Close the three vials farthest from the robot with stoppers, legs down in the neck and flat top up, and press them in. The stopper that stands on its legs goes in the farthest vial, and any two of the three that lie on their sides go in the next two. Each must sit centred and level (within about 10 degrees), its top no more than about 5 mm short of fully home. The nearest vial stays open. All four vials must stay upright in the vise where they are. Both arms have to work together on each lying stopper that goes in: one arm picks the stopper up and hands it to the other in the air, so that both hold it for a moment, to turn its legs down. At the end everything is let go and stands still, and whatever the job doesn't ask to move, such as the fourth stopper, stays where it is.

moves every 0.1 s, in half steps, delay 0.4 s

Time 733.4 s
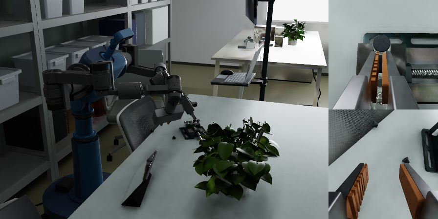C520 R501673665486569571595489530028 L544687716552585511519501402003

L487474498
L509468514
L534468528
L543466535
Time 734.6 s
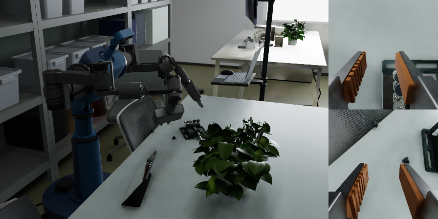C520 R501673665486569571595489530028 L554671727552585510519500402027

R501526508489494498500
R502548516478488491500
R504564522467480486500
R509570524462474482500
R515568529458468477500
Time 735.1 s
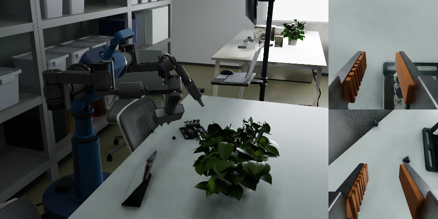C520 R501675665485572568594490532028 L554671727552585510519500402027

R522560532457464471500
R532548540460462468500
R537532542466464466500
R538516546471464466500
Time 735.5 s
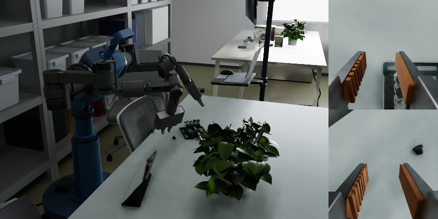C520 R503688669485587546587489548028 L554671727552585510519500402027

R536506546476468470500
R526500542484476478500
R515498529491484486500
R506498511496494495500
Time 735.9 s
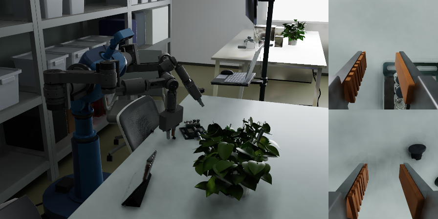C520 R511697678503599515564487576028 L554671727552585510519500402027

hold
hold
hold
hold
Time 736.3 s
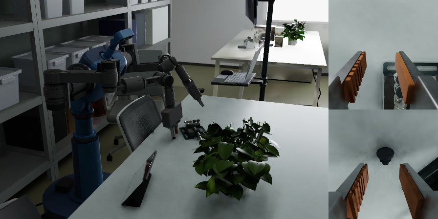C520 R515697684512599508553487584028 L554671727552585510519500402027

R500504500502500499494
R503508501504500499494
R504508499
R502508499502498499500
R502508499
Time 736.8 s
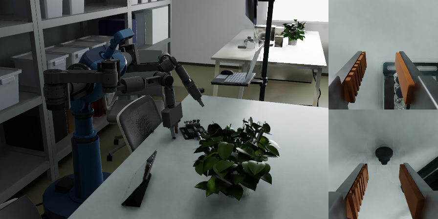C520 R515697685512599508552487584025 L554671727552585510519500402027

R502508499
R501506502502500499500
R501504502
R502504499
